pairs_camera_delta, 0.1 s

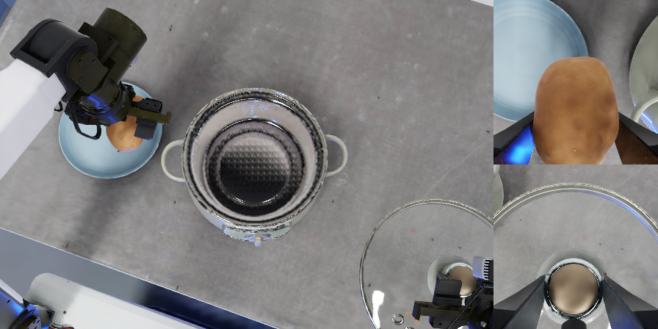R 278 152 566, 4 -25 97, 100 9 -2, 45. L -191 -63 694, 1 22 98, 97 23 -6, 56. Camera 812, 0 -25 -97

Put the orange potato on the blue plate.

R: position x=+0 y=+0 z=+0 rotation rx=-0.1 ry=+0.0 rz=+0.1 grip=-45 | L: position x=-24 y=-5 z=+26 rotation rx=+0.0 ry=+0.3 rz=+1.3 grip=-41
